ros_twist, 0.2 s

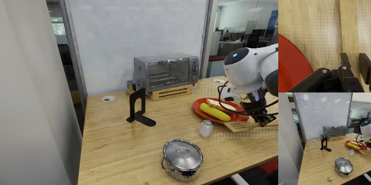R 300 -150 54, -34 -48 -81, -80 60 -2, 20. Camera 311 525 414, 66 -62 -42, -70 -72 -3

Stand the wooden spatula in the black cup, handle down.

twist: {linear: {x: 0.059, y: -0.121, z: 0.173}, angular: {x: 0.44, y: -0.50, z: -0.18}}
gripper: {position: 0.000}
